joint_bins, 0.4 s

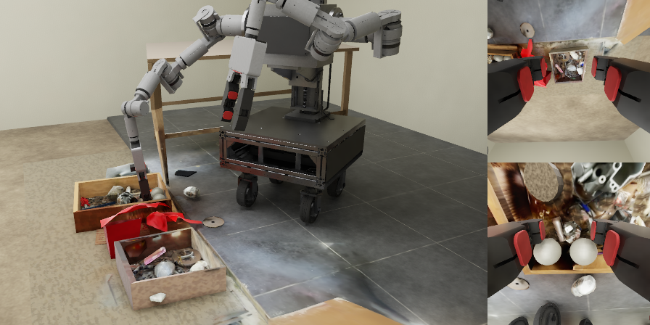R joints 134 -56 15 41 81 -58 -133, 433 -556 48, -8 9 -99, -69 -72 -1, 106. L joints -166 -115 143 -57 -44 104 151, 596 29 545, 20 -14 -97, 63 78 2, 106. Torso joints 130. Base. Camera 1877 844 949, -81 -48 -34, -51 86 0

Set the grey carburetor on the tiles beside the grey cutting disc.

127 129 128 129 128 128 129 254 128 128 128 128 128 128 128 255 128 128 128 128
